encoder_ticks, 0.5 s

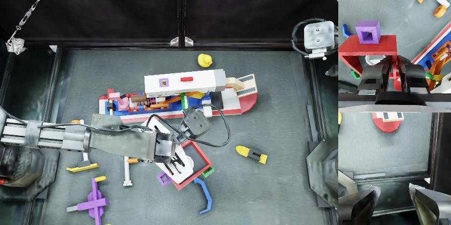R joints -58 -28 17 0 89 -56, 207 -332 286, 19 9 -98, 98 -2 19, 39. L joints -2 12 -2 10 70 -43, 17 20 162, 17 -18 -97, 79 61 2, 6. Camera -127 -7 849, 35 5 -94, 3 -100 -4
1393,1726,2238,2050,3059,1410,39,2025,2189,2026,2166,2842,1563,6

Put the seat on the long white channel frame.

1393,1726,2238,2050,3059,1410,39,2102,2245,1862,2191,2969,1436,0
